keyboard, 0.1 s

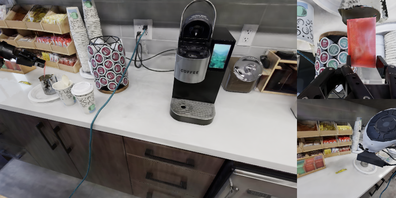R -547 309 706, 74 59 32, -39 0 92, 47. Camera 478, 0 61 79, 100 0 0

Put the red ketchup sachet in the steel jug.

> a1 f9 s1 x40
